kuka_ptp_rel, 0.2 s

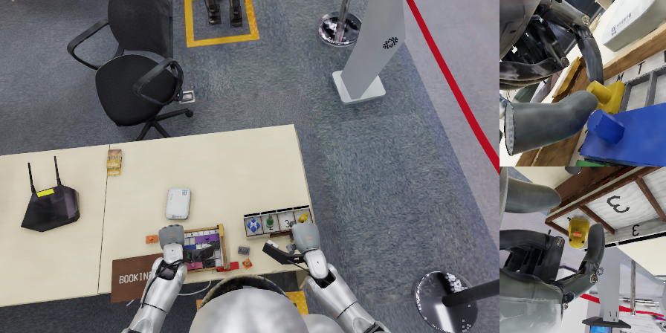R joints -6 -12 33 -83 72 -4 24, 395 -162 79, 21 8 -97, 92 33 23, 31, tips -51 145 34, -14 181 84, -19 120 31, -40 123 35, -59 115 34. L joints -12 6 -23 -79 -75 -27 29, 411 247 28, 3 31 -95, -100 -7 -5, 11, tips 45 -121 80, 40 -141 116, 16 -111 61, -1 -116 67, -23 -112 66. Camera 35 -6 1305, 46 -1 -89, -6 -100 -2

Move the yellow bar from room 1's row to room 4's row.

R: GRIP(33.3)
L: PTP_REL {A1 2.37, A2 0.99, A3 0.72, A4 -10.84, A5 0.99, A6 -8.34, A7 1.95}
L: GRIP(7.7)
